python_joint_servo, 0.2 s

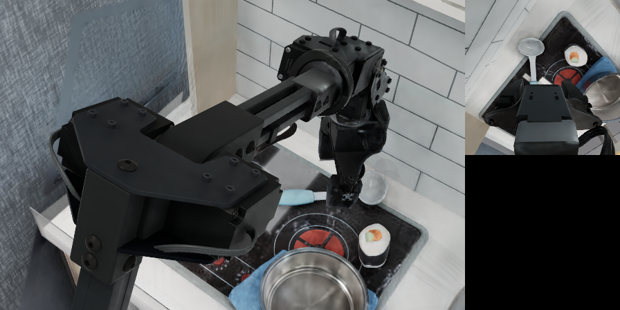R joints 4 28 -3 -1 64 52, 386 31 67, -1 1 -100, -74 -67 0, 54. Camera 18 -133 596, 48 38 -79, 62 -78 0
arm.servo_j([0.073, 0.484, -0.046, -0.023, 1.108, 0.914])
arm.gripper.move(0.054)

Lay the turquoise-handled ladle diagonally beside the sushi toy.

arm.servo_j([0.090, 0.440, -0.018, -0.029, 1.115, 0.918])
arm.gripper.move(0.056)
